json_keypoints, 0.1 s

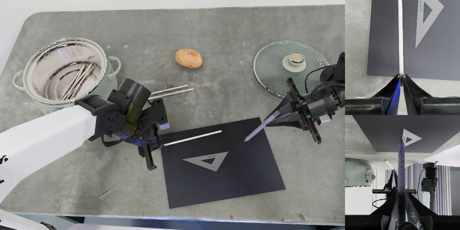R 318 -162 134, -22 87 -44, -97 -24 1, 9. L 272 100 77, 13 -40 -91, -95 -30 0, 3. Camera -3 6 720, 49 9 -87, 7 -100 -7
{"right": {"points": [344.8, -266.7, 186.5, 332.2, -158.8, 133.4, 304.0, -165.9, 133.8]}, "left": {"points": [257.1, 147.6, 185.7, 261.3, 96.0, 76.9, 283.6, 103.1, 76.9]}}

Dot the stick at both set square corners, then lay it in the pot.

{"right": {"points": [345.0, -267.1, 189.5, 328.5, -159.3, 138.3, 309.1, -164.1, 138.5]}, "left": {"points": [258.7, 173.0, 210.1, 266.8, 123.5, 100.7, 285.2, 131.1, 100.4]}}
